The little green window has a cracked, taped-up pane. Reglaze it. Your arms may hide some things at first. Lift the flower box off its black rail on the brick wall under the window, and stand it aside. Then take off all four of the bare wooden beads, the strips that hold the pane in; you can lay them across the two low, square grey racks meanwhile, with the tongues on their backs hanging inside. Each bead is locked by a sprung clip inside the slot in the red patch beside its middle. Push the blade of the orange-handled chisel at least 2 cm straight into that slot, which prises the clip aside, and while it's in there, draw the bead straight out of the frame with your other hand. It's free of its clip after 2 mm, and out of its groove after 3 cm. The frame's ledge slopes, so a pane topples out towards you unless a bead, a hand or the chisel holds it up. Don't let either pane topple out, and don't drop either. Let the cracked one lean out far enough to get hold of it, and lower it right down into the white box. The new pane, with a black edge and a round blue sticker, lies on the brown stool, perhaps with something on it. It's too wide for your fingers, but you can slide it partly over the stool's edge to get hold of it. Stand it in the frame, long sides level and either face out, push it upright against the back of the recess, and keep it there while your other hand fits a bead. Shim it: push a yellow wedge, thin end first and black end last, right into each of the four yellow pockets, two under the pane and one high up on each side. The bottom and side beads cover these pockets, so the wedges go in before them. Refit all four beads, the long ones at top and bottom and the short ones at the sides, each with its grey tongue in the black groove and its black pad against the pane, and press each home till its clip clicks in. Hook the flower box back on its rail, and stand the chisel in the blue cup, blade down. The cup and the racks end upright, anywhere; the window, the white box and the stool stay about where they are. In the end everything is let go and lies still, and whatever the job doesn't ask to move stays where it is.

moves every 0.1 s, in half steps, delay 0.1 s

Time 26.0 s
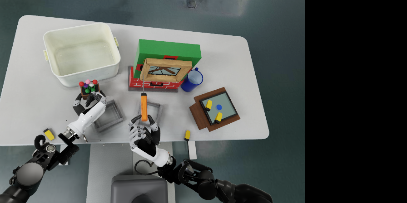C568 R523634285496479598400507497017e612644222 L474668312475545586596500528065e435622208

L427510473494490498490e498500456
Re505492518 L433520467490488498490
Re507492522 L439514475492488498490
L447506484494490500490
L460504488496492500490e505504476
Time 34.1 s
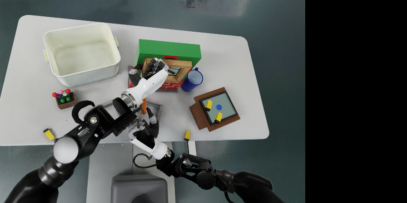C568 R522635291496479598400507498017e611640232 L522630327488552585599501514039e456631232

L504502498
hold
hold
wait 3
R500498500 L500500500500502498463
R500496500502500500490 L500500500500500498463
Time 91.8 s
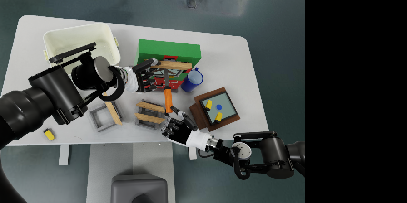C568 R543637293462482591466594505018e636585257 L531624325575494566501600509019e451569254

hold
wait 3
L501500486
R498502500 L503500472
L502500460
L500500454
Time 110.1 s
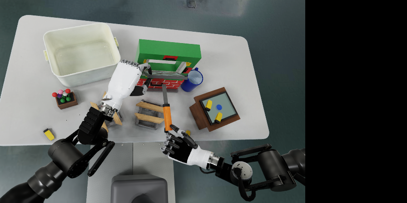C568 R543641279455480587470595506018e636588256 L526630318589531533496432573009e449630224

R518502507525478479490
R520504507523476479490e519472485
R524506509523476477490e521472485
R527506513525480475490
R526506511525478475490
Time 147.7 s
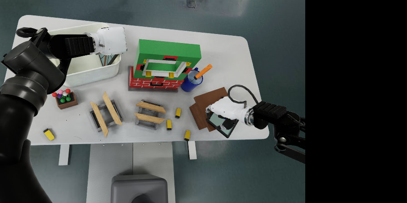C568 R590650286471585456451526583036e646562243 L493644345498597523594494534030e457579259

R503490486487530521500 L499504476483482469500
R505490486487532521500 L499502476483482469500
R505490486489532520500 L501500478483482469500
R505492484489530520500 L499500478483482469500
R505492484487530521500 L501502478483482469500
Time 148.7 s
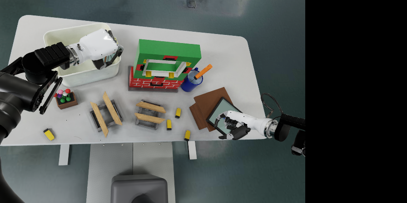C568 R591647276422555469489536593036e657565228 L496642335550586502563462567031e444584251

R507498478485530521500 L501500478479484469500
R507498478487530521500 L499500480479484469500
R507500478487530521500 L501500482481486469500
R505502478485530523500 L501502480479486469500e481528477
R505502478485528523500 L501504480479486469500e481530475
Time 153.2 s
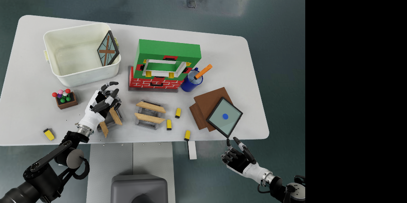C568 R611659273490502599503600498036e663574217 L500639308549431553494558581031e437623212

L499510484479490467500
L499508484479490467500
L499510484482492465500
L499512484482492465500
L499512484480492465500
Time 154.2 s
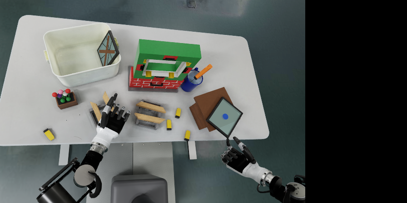C568 R611659273490502600502600498036e663574218 L498643302496441581527577558031e443630200

L499514484482492465500
L499514484482492465500
L497514484482492465500
L499514484482492465500
L497516482482492465500
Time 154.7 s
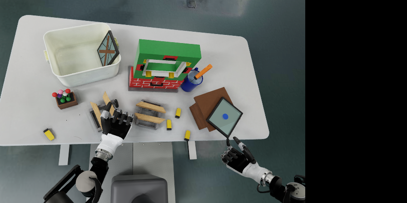C568 R611659273490502600502600498036e663574218 L497647298473461588547574547031e446632194

L497516482482492465500
L497518482484490465500
L499516482484490465500
L497518482482492465500
L497518480484492465500
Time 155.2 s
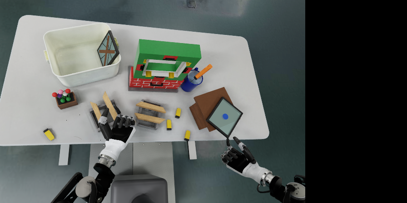C568 R611659273490502600502600498036e663574218 L496651294457487590566563541031e449633188

L497520478484490465500
L495520480482490465500
L495520480482490465500
L497520478483490467500
L497520476484490465500
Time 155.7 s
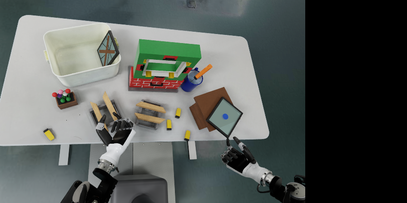C568 R611659273490502600502600498036e663574218 L495656289450516585580545539031e452633182

L497520476484488465500
L497520476483488467500
L497518478485490467500
L497510486493494482500
L499510486493494484500
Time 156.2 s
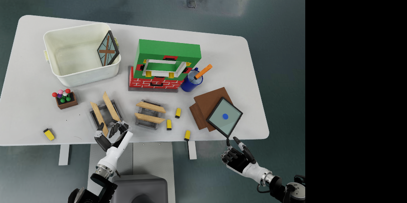C568 R611659273490502600502600498036e663574218 L494661284451541577587526542031e454632176

L499510486491494480500
L499508486491494482500e498492490
L500504490494496490500
L498504492496498492500
L500506490497496488500
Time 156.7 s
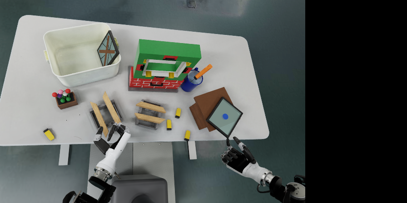C568 R611659273490502600502600498036e663574218 L493662281454553571588516545031e455631173

L498506490495496488500
L498508490495496488500
L500506490494496490500
L500504494496498494500
hold
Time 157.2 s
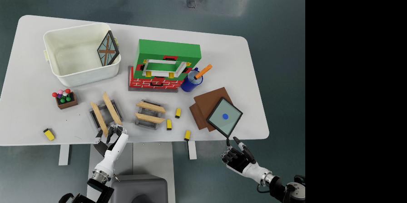C568 R611659273490502600502600498036e663574218 L493664279457560567588509547031e456630172

hold
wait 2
L492516510500500498500
L483526517500502496500
L481528519
L485522517500502498500
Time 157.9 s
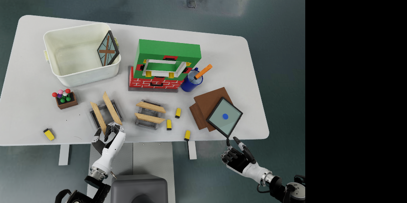C568 R611659273490502600502600498037e663574218 L491667281459561567588507547031e455630173

L491514512
L496512506
L498514504
L498514504
L500510506
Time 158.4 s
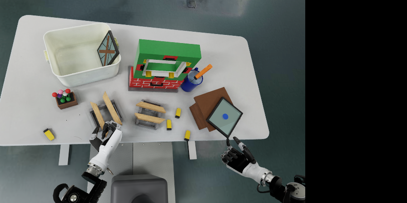C568 R611659273490502600502600498037e663574218 L489671283460562568588506547031e454631175

L500510506
L500510504
L500510502
L502508502
L502504502
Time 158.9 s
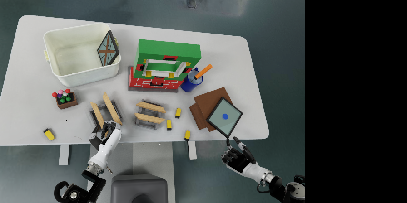C568 R611659273490502600502600498037e663574218 L489674284460562568588506547031e455632176

hold
hold
hold
L502500502500500500466
L500500500500500500466
L500500500500500500486
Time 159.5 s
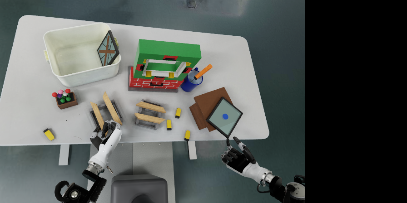C568 R611659273490502600502600498037e663574218 L489674284460562568588506546018e455632176

L500500500500500500485
L500500500500500500485
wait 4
R494500508500506500500
R487500515500512500500
R479500515502508502500
R484500507502504502500
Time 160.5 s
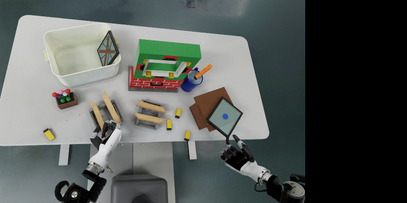C568 R610659275496502600502600498037e662575221 L489674284460562568588506546018e455632176

R488500505500506502500
R488500509498506502500
R485500511500506500500
R485498511500506500500
R486500505
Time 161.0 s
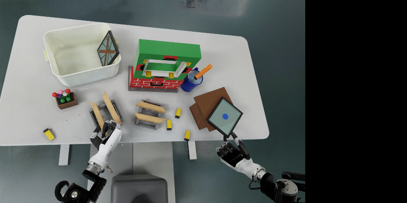C568 R608659278503502600502600498037e661578225 L489674284460562568588506546018e455632176

R492500502
hold
hold
hold
R498498500500500500462
R498498500500500500462
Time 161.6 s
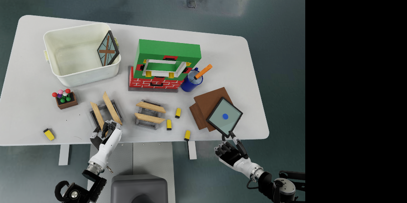C568 R607659278503502600501600498025e660578226 L489674284460562568588506546018e455632176

R498500500500500500490
R500500500500500500494
R500500500500500500494
R500500500500500500494
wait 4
R505480512 L500464500
R513460525 L500426500
R516446537510498494494 L504430504508508510490
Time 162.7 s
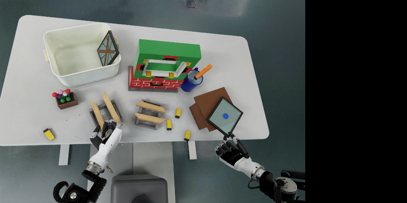C568 R607657279503503600501600497009e661577225 L489669284460562567588506546018e454631176

R516446541518494491494 L508458506515518523490
R511462528525488485494 L510476508517524527490
R511476517529484481494 L510480510517524527490
R510490506527486479494 L508486508517524527490
R510492504527486477494 L510486508517524527490
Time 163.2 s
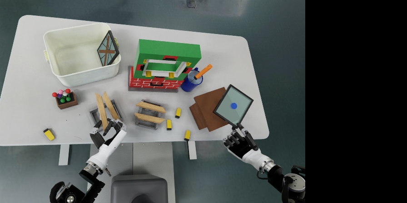C568 R610648286492484598513598517009e662574221 L491660286462544581593519533018e448628178

R504492504525484475494 L510486508517524527490
R504494504523486475494 L510484508517524525490
R500494504523486475494e502518500 L510486508517524525490
R498496504523486473494e506524490 L510486510519524527490
R500498502521488473494 L510486510519524527490
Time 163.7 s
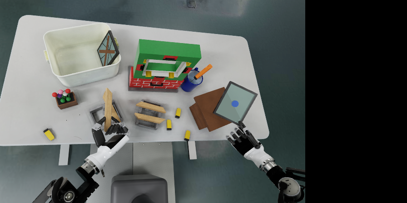C568 R610645287472465589529586543010e662577222 L495656288474523594591537517018e441625183

R500500502519488473494 L512486511519524525490
R500504502519490471494 L511484513519524525490
R498504502519490471494 L509484512519524527490
R494508500517490471494 L509484512519524527490
R488504503517490471494 L509484512519524527490
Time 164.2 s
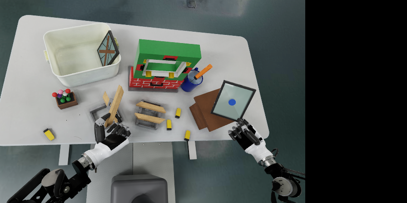C568 R608643289451458576543565563010e664585216 L498653290492502600583556505018e436621190

R482498507519490471494 L509482512519524527490
R480496509519490471494 L509482512517524527490
R477494513519490471494 L509484512517524527490
R475492515519490471494 L507482514519524527490
R469488517521490471494 L507482514519522525490
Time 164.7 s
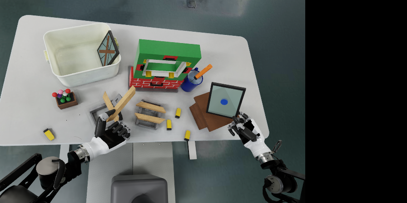C568 R603642292433462564551539577010e664591216 L502650292516488598568573498018e432617198

R467488519521490469494e496532500 L507480512519522525490
R463488518521490469494e494534500 L509480512519524527490
R469496515519492471494 L509480512519524527490
R461492518519490471494 L509480512519522527490
R457484522521492469494 L511480513521522527490
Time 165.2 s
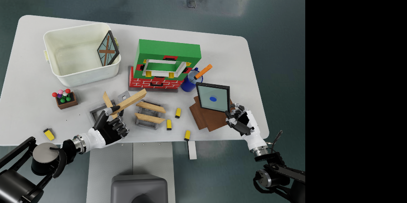C568 R595640296418473551551508586010e662598217 L504646294540479589548588499018e429612206

R455484522521492469494e481602439 L511478513521524525490
R467502519516500465494e474594453 L511476513519524525490
R463510520514500463494e471572487 L511476515519522525490
R455498522515498467494 L511476515521522525490
R449494522513494467494 L509478512521522525490e494460540
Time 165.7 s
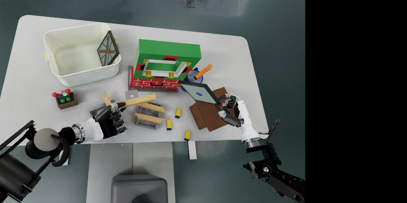C568 R584638301409493542542478588010e657613214 L508642296563477574527596506018e428607214

R447490524513492467494 L507478512519520523490e494456540
R447484524513492467494e472522543 L499476516515512515490
R445482524514490465494e468528537 L500486510506504504490
R441482521511490466494 L500496504
R439478523511488466494
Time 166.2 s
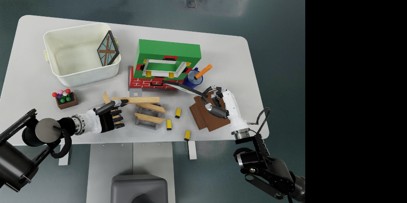C568 R572637307409519536525458587010e651618224 L509640297574479564516598513018e427601220

R459480514507492482494 Le498482508
R465480513507494486494e473522517 Le496478508
R461488512505492480494e469524519 L498490506
R461486512503492482494
R474486509505494488494 L500504496
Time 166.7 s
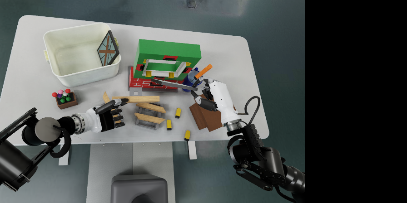C568 R562634310412536531509450586010e644621232 L509639298574479564516598514018e427599221

R478486507504496490494
R480494507501496488494e455552486
R480498505498498492494 Le498482508
R482500501498498494494 Le498482508
R486496501498498496494 L498492506
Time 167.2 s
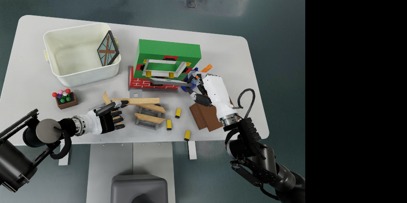C568 R557631312415545528501448585010e636628233 L509640297574480564516598513018e426597221

R488496503500498496494
R490496504500498494494 L500506498
R490496504500498494494 L500504498
R490496504500498496494
R494498502
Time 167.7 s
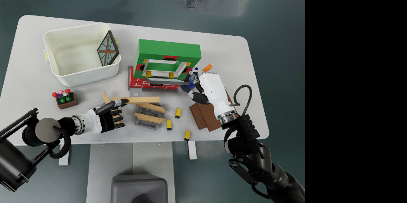C568 R555631313417549527497448586010e632632233 L509639297574479564516598513018e426596222

R498496502e486512495 Le500488506
Re488510493 Le500490504
R496502500 L500494504
hold
L502504498
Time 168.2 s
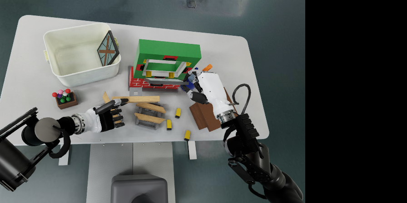C568 R554631313417550526496448586010e630633233 L509639298574479564516598514018e426595222

hold
hold
hold
hold
R500500506
R497500514500502502494
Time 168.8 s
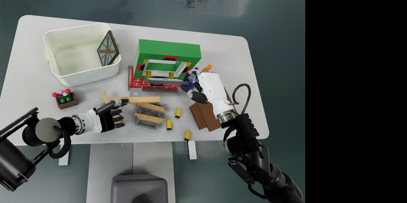C568 R554631314417550526496448585010e629633233 L509639297574479564516598513018e427595223

R497500522e472516497 L524498505
R497500524e468518497 L550498510496500500490
R495504522 L566494511494502498490
R497504522 L568490511496504498490
R497502514 L562492513496504498490
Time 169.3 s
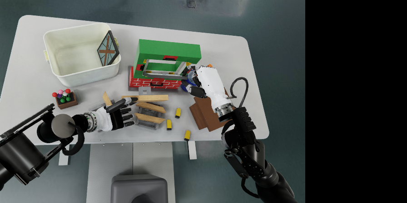C568 R554631319417549527497448586010e625635233 L518639299574481565516598510018e430598228

R498504504e486510493 L551492514e524502543
R498504500e484514489 L539494514498500498490e520496535
R498506500 L521488523
L509496522
L503500522
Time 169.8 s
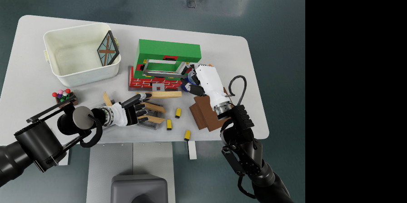C568 R553632320417549527497448585010e622636233 L527638303574482565517598508018e435600236

L501500518
L501498514e505484514
Re488508491 L502498508e503482512
Re486510491 L497490514
L497496514
